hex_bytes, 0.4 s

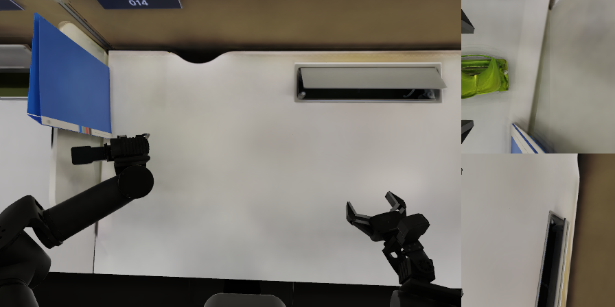R 348 723 -65, -20 61 77, 97 1 25, 107. L -382 788 45, -48 87 -7, -15 0 99, 89. Camera 868, -4 100 7, 100 4 0

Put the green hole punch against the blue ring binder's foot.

80080080080080080000074C806A2E86394C73A42F
